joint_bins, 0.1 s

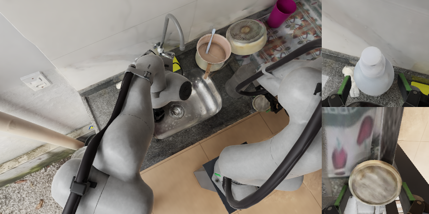R joints -39 9 -17 -154 17 153 15, 202 -610 21, -2 17 -98, -100 -10 0, 91. L joints -56 33 10 -103 67 136 -115, 579 -135 153, 73 23 -64, 30 -95 0, 85. Camera 124 -13 1104, 25 -13 -96, -45 -89 0

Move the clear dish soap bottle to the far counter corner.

128 128 128 128 128 128 128 255 128 128 128 128 128 128 128 239
